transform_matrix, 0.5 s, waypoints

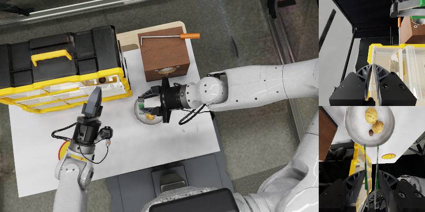R 342 45 181, 16 80 -57, -98 20 0, 33. L 386 169 285, 85 -47 24, 20 -12 -97, 11. Camera 155 31 1025, 19 -4 -98, -21 -98 0
right matrix: -0.111 -0.980 0.163 0.342 -0.561 0.197 0.804 0.045 -0.820 -0.002 -0.572 0.181; gripper: 0.033
left matrix: -0.486 0.205 0.850 0.386 -0.874 -0.116 -0.472 0.169 0.002 -0.972 0.235 0.285; gripper: 0.011

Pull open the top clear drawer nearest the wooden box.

right matrix: -0.114 -0.980 0.161 0.341 -0.561 0.197 0.804 0.045 -0.820 0.001 -0.572 0.181; gripper: 0.029
left matrix: -0.489 0.199 0.849 0.346 -0.872 -0.114 -0.476 0.169 0.002 -0.973 0.229 0.282; gripper: 0.000
